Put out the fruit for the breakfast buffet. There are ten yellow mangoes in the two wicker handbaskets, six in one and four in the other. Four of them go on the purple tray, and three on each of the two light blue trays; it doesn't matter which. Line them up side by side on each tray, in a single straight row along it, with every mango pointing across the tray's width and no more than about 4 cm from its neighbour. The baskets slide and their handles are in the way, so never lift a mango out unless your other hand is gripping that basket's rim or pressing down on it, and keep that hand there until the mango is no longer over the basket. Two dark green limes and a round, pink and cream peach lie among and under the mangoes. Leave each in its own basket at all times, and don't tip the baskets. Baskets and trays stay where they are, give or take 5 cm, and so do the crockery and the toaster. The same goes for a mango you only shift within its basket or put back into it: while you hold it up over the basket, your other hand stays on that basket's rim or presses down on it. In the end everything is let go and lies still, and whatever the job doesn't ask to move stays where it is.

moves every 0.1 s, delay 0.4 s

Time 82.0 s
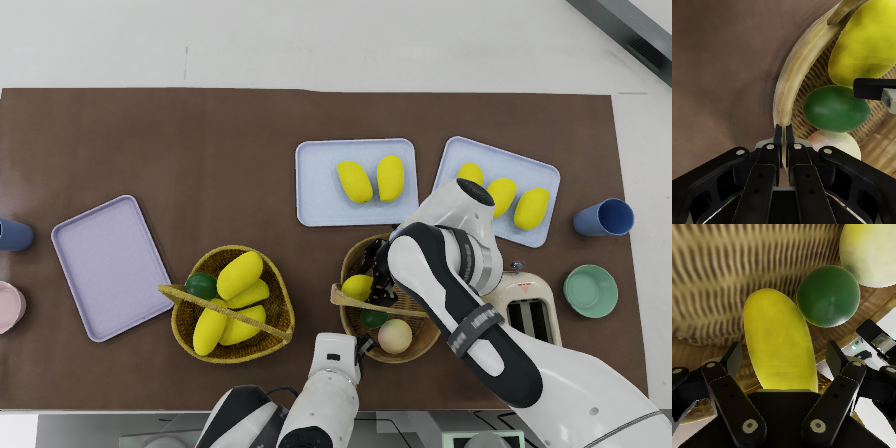C581 R517701242456578455503452413083e586592173 L516698216524595522570468563006e426587126

R501505498502500500460
R501505498502500500460
R501505496502500500460
R501505496502500500460
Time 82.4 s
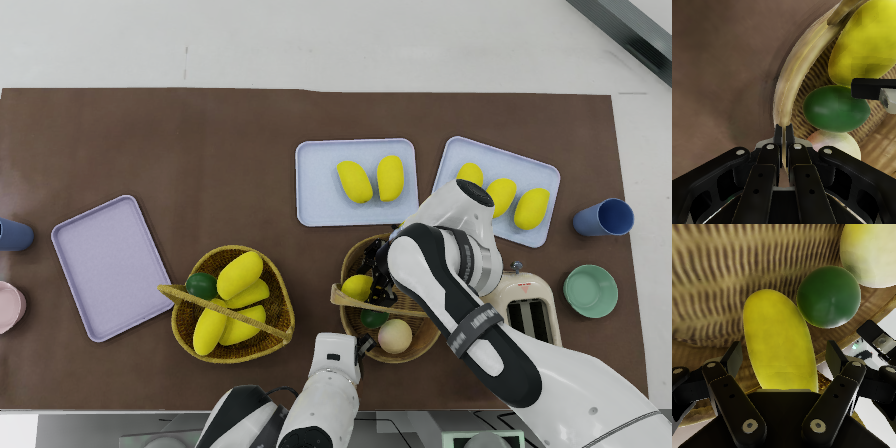C581 R517701241456578455503451413075e586592173 L516698216524595522570468563006e426587126

R501505496502500500460
R501505496
R501505496
R501505496
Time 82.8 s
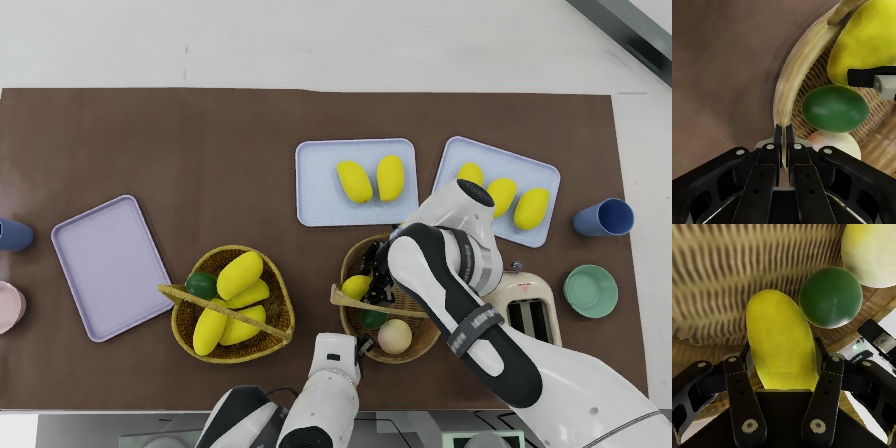C581 R517701242456578456503452412059e586592173 L516698216524595522570468563006e426587126

R501505496
R508496497
R515488498
R521478500504499500490
R527468503505498500490
R526457513512490502490
R524451522519483503490
R514452533525477504490
R505455540528474503490
